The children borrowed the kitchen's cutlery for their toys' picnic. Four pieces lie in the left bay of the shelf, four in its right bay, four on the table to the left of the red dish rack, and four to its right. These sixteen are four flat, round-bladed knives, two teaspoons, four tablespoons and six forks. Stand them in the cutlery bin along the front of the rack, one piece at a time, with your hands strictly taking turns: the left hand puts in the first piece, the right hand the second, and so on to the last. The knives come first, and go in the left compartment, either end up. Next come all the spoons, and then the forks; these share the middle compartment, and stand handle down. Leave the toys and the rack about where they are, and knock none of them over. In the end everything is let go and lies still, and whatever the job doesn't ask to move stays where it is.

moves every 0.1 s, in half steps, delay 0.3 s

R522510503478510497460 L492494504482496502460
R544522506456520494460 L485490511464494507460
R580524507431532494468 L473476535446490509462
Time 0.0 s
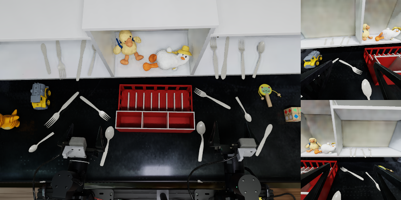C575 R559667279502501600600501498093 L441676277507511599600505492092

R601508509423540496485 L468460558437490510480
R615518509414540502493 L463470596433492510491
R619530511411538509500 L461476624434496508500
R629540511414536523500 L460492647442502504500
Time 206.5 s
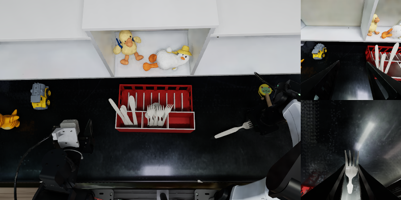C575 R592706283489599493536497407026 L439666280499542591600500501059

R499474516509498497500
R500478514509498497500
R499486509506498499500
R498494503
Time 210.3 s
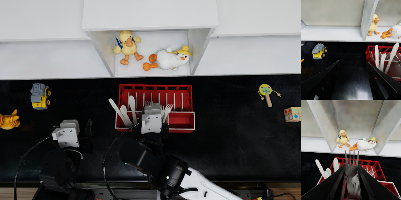C575 R494661290494536593600500506026 L439666280499542591600500501060

R518534498499510494500
R517532500501510496500
R517532500501508496500
R517532500499508494500
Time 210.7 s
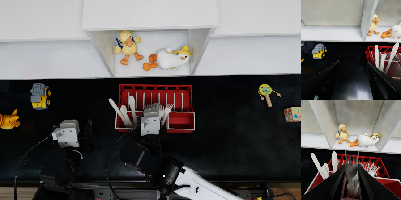C575 R494666289495536593600499506026 L439666280499542591600500501060

R516526499499508494500
R512514501499506497500
R510508500
R506504499
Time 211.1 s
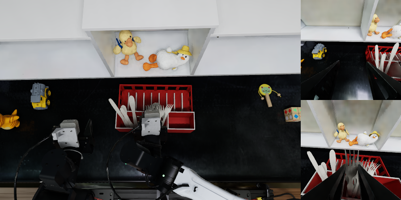C575 R495669289497537593600498504026 L439666280499542591600500501060

hold
hold
hold
hold
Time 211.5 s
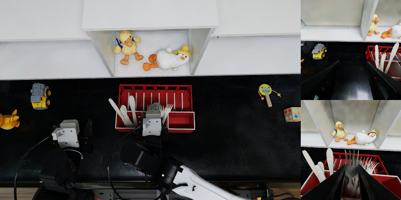C575 R496670289499537593600497502026 L439666280499542591600500501060

hold
hold
hold
R499500502500498500515
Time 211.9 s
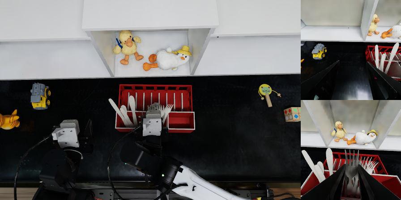C575 R496670289499537593600497502026 L439666280499542591600500501060

R499500502500498500515
R500482483500498500509
R499466463
R511432449497496508500
R521392449496496524500
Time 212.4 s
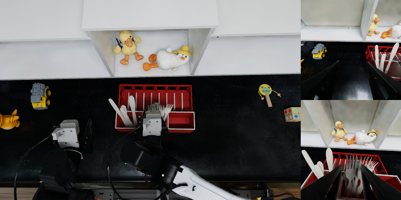C575 R496671289500538593600495502040 L439666280499542591600500501060

R564390478490494536500
R598414502479490544500
R630464512479488534520
R635514505479482517520
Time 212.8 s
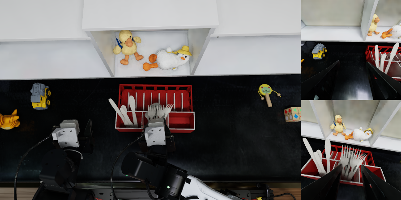C575 R503663280498543590599491506040 L439666280499542591600500501060

R626544497486480503510
R618546494493480495500
R604540489503482492500
R591530487508484488500
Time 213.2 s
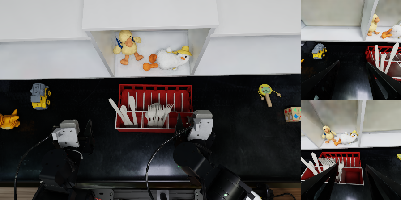C575 R531659283496549587600508500059 L439666280499542591600500501060

R563522485509484487500
R544516489512486486500
R512506494508482491500
R495502497505484493500
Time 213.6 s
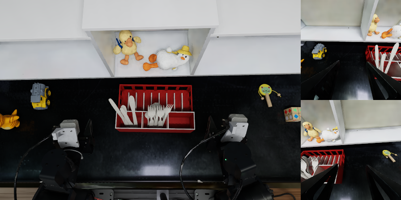C575 R554665282503547588600504494059 L439666280499542591600500501060

R486494500504484498500
R487494501504490501500
R490494500504492501500
R491494499504492501500
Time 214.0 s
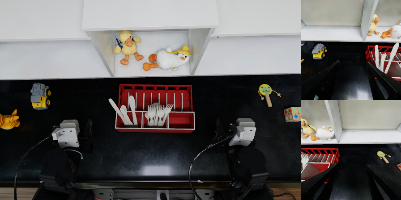C575 R557666281502545589600500498059 L439666280499542591600500501060

R493496500503494499500
R497498501
R499500502
hold
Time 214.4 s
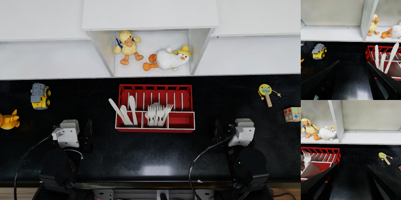C575 R556666281499544590600500501059 L439666280499542591600500501060

hold
hold
hold
hold
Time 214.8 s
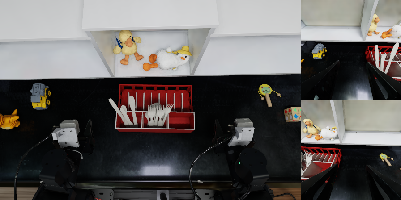C575 R555666281498543590600499502059 L439666280499542591600500501060

hold
hold
hold
hold
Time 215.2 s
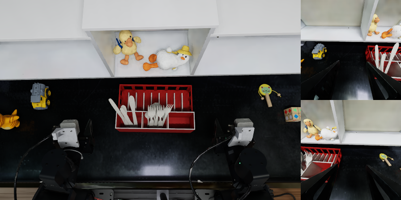C575 R555666281498543590600499502059 L439666280499542591600500501060

hold
hold
hold
hold
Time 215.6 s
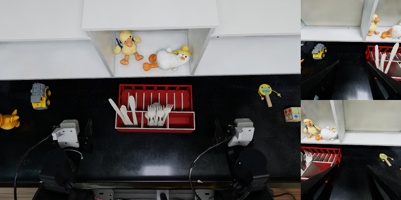C575 R555666281498543590600499502059 L439666280499542591600500501060

done
